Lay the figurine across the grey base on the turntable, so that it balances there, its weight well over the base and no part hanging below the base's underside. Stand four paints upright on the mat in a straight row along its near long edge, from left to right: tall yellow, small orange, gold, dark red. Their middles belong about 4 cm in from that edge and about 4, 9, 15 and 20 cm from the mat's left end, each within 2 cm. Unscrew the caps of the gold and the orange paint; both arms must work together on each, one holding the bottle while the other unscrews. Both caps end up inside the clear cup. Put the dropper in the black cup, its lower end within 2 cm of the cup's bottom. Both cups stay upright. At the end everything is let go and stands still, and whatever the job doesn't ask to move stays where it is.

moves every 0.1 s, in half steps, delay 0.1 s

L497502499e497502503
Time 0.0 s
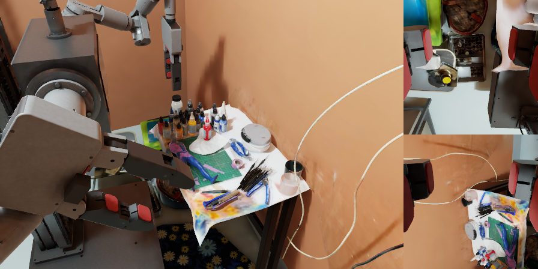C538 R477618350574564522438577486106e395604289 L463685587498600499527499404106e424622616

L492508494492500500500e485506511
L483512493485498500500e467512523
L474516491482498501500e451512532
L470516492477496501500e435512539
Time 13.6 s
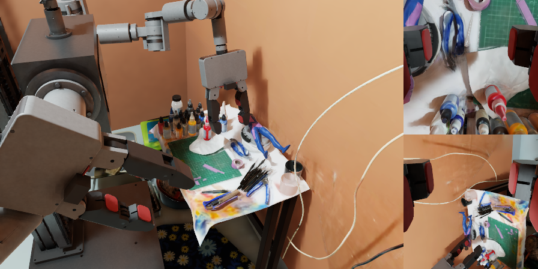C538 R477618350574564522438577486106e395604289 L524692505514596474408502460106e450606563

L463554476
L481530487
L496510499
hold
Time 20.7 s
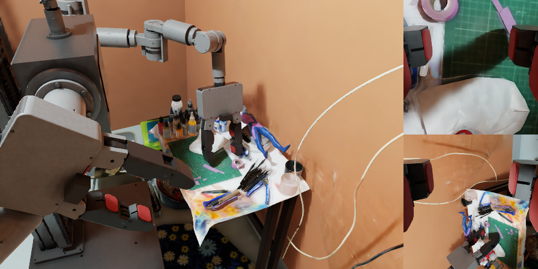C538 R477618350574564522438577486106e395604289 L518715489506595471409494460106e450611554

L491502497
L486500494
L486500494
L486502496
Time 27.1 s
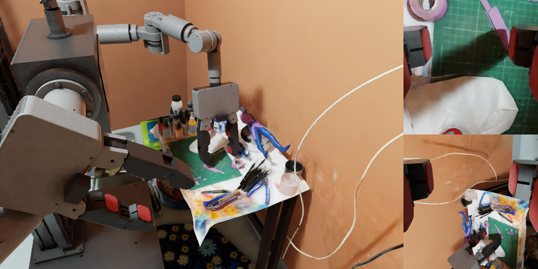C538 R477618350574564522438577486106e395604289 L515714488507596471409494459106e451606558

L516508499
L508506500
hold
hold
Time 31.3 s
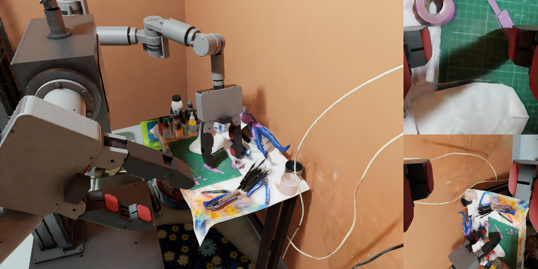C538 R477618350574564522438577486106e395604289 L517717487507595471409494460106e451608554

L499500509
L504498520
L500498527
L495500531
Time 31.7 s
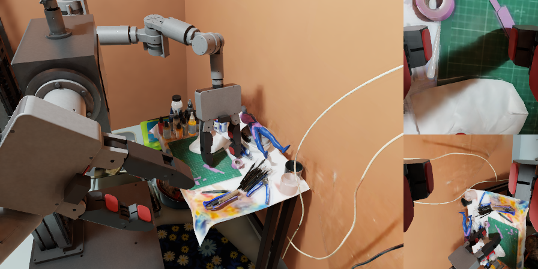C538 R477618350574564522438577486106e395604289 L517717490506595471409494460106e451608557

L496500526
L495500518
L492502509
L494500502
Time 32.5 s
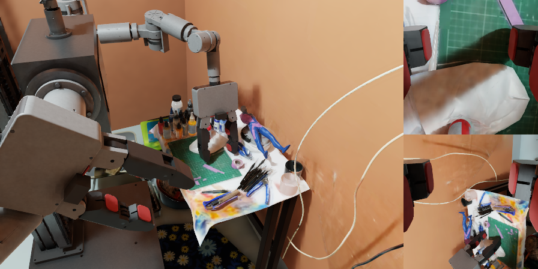C538 R477618350574564522438577486106e395604289 L514717494507595471409494460106e450606565

L493490498
L491494497
L491496497
L491496497
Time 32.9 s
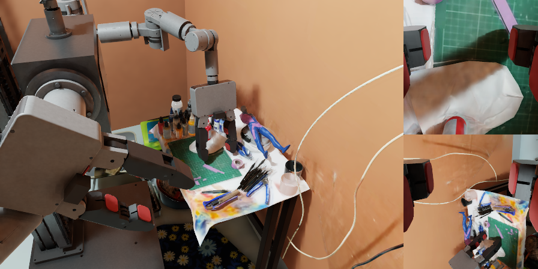C538 R477618350574564522438577486106e395604289 L512715493507595471409494460106e450605567

L492496496
L492498496
L493498498
L493496498
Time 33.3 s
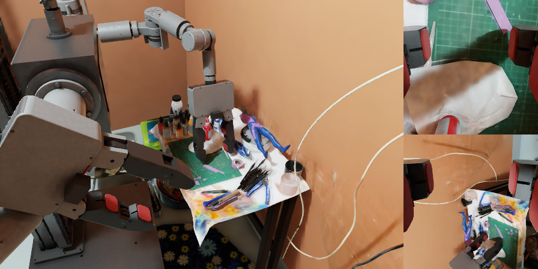C538 R477618350574564522438577486106e395604289 L510715493507595471409494460106e450604568

L497494499
L503492501
L515498493
L527504485
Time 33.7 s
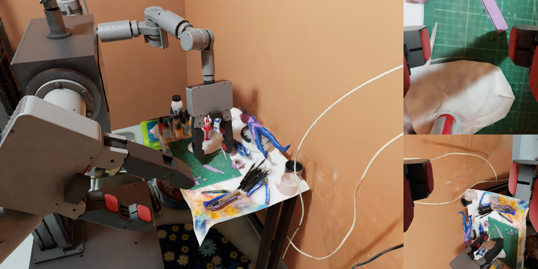C538 R477618350574564522438577486106e395604289 L509714492506596471409494460106e450604568

L523510478
L515514474
L504510484
L494504494
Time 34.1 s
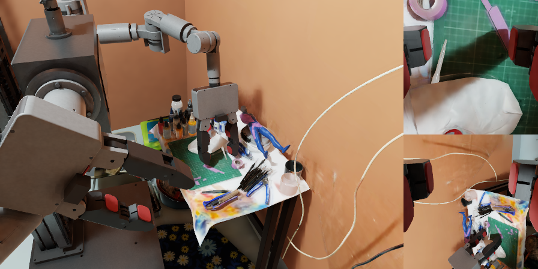C538 R477618350574564522438577486106e395604289 L514715487507595471409494460106e451605561

L488502495
L484500495
L481500493
L481500491
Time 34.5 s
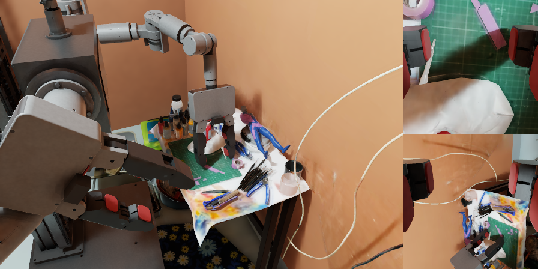C538 R477618350574564522438577486106e395604289 L510716486506595471409494460106e451605562

L479500492
L481500493
L486500496
L489500497
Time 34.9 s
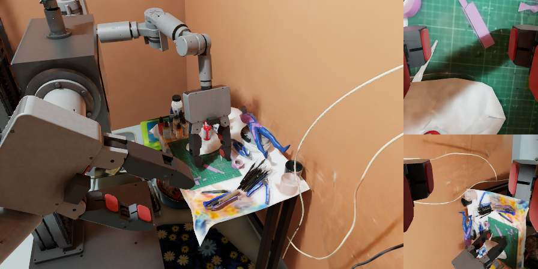C538 R477618350574564522438577486106e395604289 L506716485507595471409494460106e450604565

L495498497
hold
L504490501
L508482504
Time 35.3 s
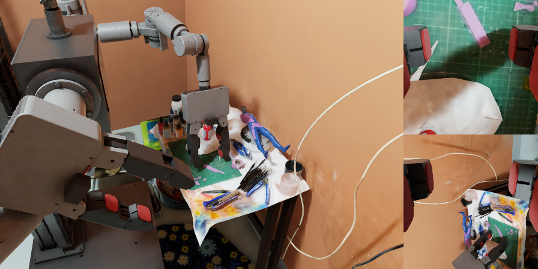C538 R477618350574564522438577486106e395604289 L504716484507595471409494460106e450604566

L518468517
L528456531
L517474520
L504494505
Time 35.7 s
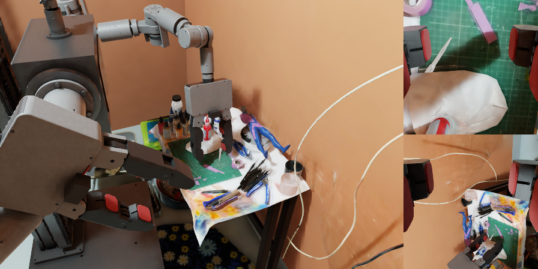C538 R477618350574564522438577486106e395604289 L508709488507596471409494460106e450601566

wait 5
L498500501
L497502499
L497502499
L496502499
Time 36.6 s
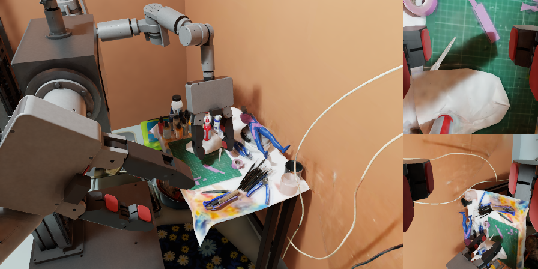C538 R477618350574564522438577486106e395604289 L508709488507596471409494460106e450600566

L496502499
L496502499
L498502501
L498502501
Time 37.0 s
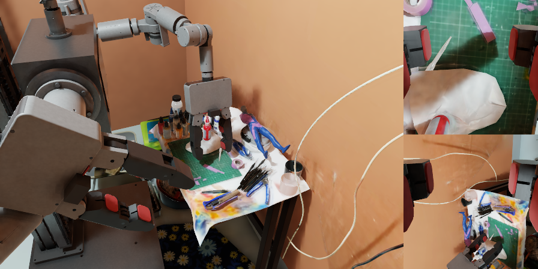C538 R477618350574564522438577486106e395604289 L507709488506595471409494460106e450601567

hold
L497502499
L496502499
L496502499
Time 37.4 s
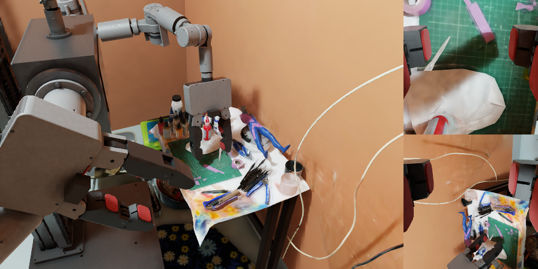C538 R477618350574564522438577486106e395604289 L506709488506595471409494460106e450601567

L497502499
L496502499
L496502501
hold
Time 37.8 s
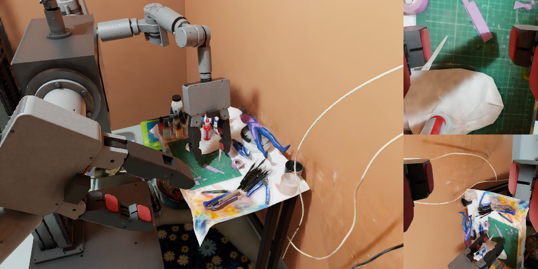C538 R477618350574564522438577486106e395604289 L506710488506595471409494460106e450601568

L498502501
L496502499
L496502499
L497504499
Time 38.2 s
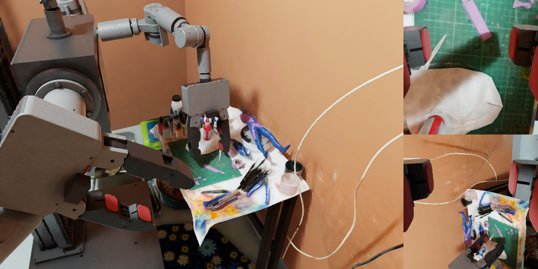C538 R477618350574564522438577486106e395604289 L505710488506595471409494460106e450601568

L497504499
L496502499
L496502499
hold
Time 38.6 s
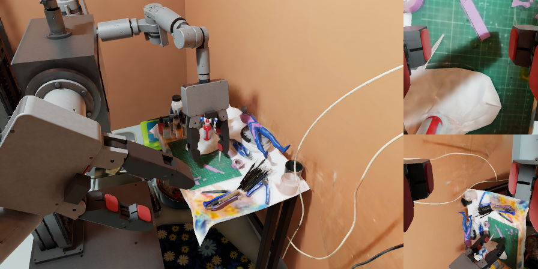C538 R477618350574564522438577486106e395604289 L504711487506595471409494460106e450601569

L498502501
L498504501
L498504501
L498504501
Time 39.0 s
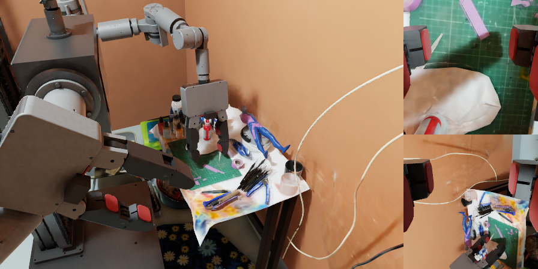C538 R477618350574564522438577486106e395604289 L504711487507595471409494460106e450601569

L497502499
L497502499
L500504500
L500504500
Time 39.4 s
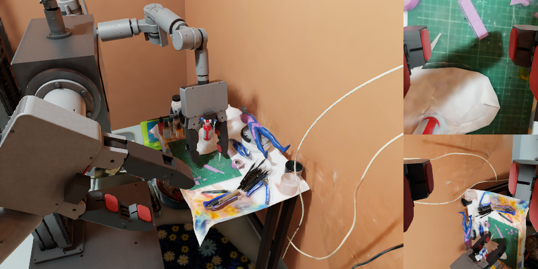C538 R477618350574564522438577486106e395604289 L503712487506595471409494460106e450602569

L500504500
L500504500
L500504500
L500504500
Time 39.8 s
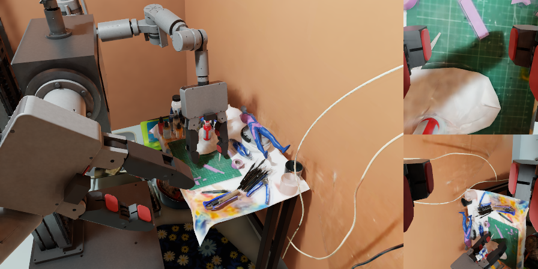C538 R477618350574564522438577486106e395604289 L503713487507595471409494460106e450602569

L500504500
L500504500
L500504500
L500504500
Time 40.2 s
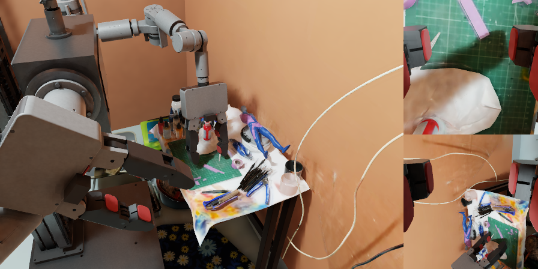C538 R477618350574564522438577486106e395604289 L503714487507595471409494460106e450603569

L500506500
L500506500
hold
hold
